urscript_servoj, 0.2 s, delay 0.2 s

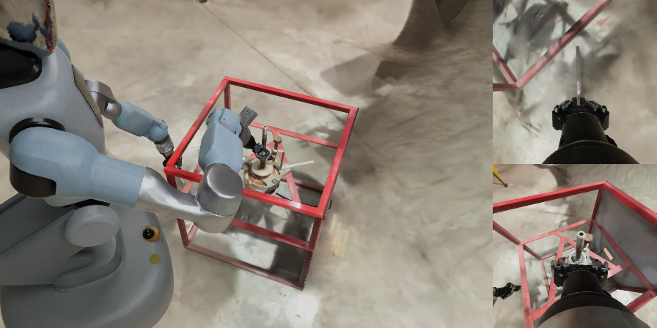R joints 9 68 -65 87 109 -23 52, 586 45 450, 54 20 -82, 35 -94 0, 84. L joints 43 -64 -3 -23 46 -17 26, 322 408 26, 19 -12 -97, -98 -11 -17, 11. Camera 187 -805 1469, 24 61 -76, 93 -37 0
servoj([0.1594, 1.1955, -1.1331, 1.5121, 1.9098, -0.4026, 0.9137]) # right
rq_move(48) # right
servoj([0.7556, -1.1245, -0.0592, -0.4019, 0.8076, -0.3010, 0.4528]) # left
rq_move(228) # left

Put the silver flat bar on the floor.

servoj([0.1864, 1.1983, -1.1727, 1.5087, 1.9304, -0.3814, 0.9011]) # right
rq_move(50) # right
servoj([0.7175, -1.1427, -0.0471, -0.3210, 0.8208, -0.3239, 0.4242]) # left
rq_move(255) # left
